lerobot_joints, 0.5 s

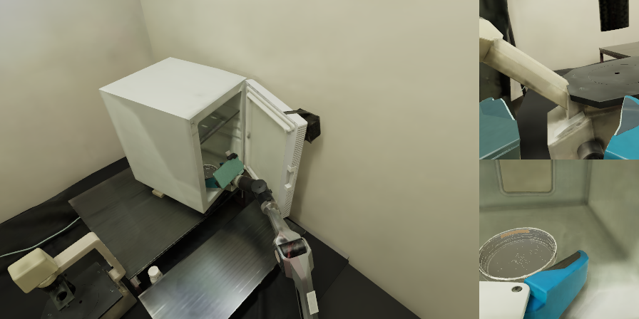R joints -29 128 -120 71 34 65, 666 -503 257, 97 -1 -25, -2 -100 -2, 143. L joints -2 88 -35 0 -50 148, 509 233 210, 100 -9 3, -8 -98 -15, 143. Camera 34 5 1041, 50 -56 -66, -76 -65 -1
{"right_j1.pos": -29.4, "right_j2.pos": 127.5, "right_j3.pos": -119.5, "right_j4.pos": 70.9, "right_j5.pos": 33.8, "right_j6.pos": 64.8, "right_grip.pos": 100, "left_j1.pos": -2.0, "left_j2.pos": 88.3, "left_j3.pos": -35.3, "left_j4.pos": -0.2, "left_j5.pos": -50.4, "left_j6.pos": 148.4, "left_grip.pos": 100}

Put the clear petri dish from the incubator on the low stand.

{"right_j1.pos": -28.6, "right_j2.pos": 130.3, "right_j3.pos": -124.4, "right_j4.pos": 66.9, "right_j5.pos": 34.4, "right_j6.pos": 68.9, "right_grip.pos": 71, "left_j1.pos": -2.0, "left_j2.pos": 88.3, "left_j3.pos": -35.3, "left_j4.pos": -0.2, "left_j5.pos": -50.4, "left_j6.pos": 148.4, "left_grip.pos": 100}
